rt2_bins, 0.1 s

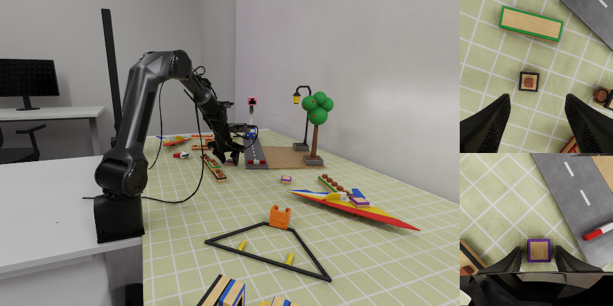R 367 22 15, 35 32 -88, 68 -74 1, 47. L 425 374 77, 29 3 -96, 29 -96 6, 60. Camera 32 -842 319, 35 89 -28, 93 -36 1

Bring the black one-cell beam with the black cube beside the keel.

0 128 128 128 128 128 128 134 128 129 126 129 129 126 98
